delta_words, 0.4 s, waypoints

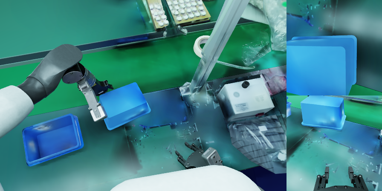R 151 787 157, -59 41 69, 76 0 65, 44. L -160 756 380, 23 96 13, -88 26 -41, 0. Camera 833, 0 90 44, 100 0 0

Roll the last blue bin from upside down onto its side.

R left 21 down 1 away 10 tipaway 1 ccw 1 open 1 L right 1 near 21 tipnear 2 ccw 6 tipright 1
